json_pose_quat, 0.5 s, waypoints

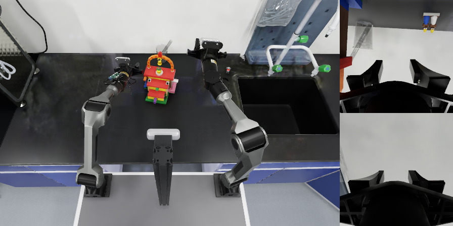R 509 -180 414, 100 2 -6, -1 99 10, 49. L 651 180 125, 92 -20 -33, 18 98 -10, 52. Camera -199 -12 1038, 50 -2 -87, -1 -100 2
{"right": {"position": [0.509, -0.180, 0.414], "rotation": [0.685, 0.031, 0.727, 0.041], "gripper": 0.049}, "left": {"position": [0.651, 0.180, 0.125], "rotation": [0.572, 0.043, 0.814, -0.092], "gripper": 0.052}}

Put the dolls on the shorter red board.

{"right": {"position": [0.508, -0.195, 0.415], "rotation": [0.685, 0.039, 0.727, 0.038]}, "left": {"position": [0.658, 0.185, 0.150], "rotation": [0.609, 0.032, 0.786, -0.098]}}
